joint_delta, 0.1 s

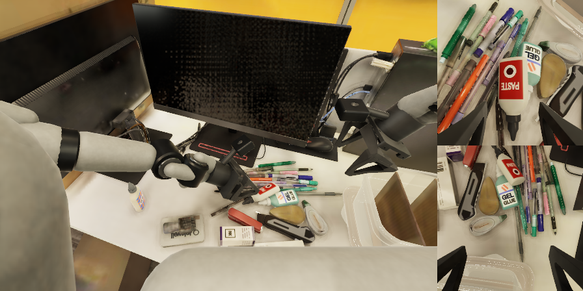R joints -68 95 -72 -131 29 20 -55, 363 -212 192, 5 43 -90, 99 -12 0, 78. L joints -61 48 -93 -108 64 6 -14, 381 -24 60, 11 -79 -60, -90 -34 29, 51. Torso joints 560. Base. Camera 61 60 538, 69 0 -72, 0 -100 0

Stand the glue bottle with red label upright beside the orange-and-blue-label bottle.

R500500500500500500500501 L505491504507500500503495 B500500500
